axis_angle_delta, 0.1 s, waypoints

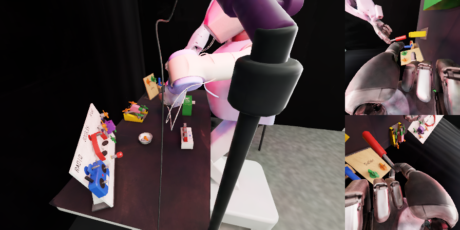R 437 -322 245, 39 65 -65, -69 68 27, 7, tips -46 -82 194, -44 -95 194, -28 -75 101, -8 -76 93, 11 -84 84. L 392 -114 150, -25 -95 -20, 71 -4 -70, 34, tips -49 74 196, -47 116 195, -28 79 96, -7 80 91, 13 87 82. Camera 236 816 597, 12 -82 -55, -99 -15 0

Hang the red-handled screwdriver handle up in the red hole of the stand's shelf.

right position: 0.2 2.1 0.0; rotation: 0.38 0.92 0.00 2.9; gripper: 0.0; thumb: 0.0 0.0 0.0; index: 0.0 0.0 0.0; middle: 0.0 0.0 0.0
left position: 0.7 -0.9 0.4; rotation: -0.84 0.13 -0.53 3.4; gripper: 3.6; thumb: 0.0 0.0 0.0; index: 0.0 -0.1 0.0
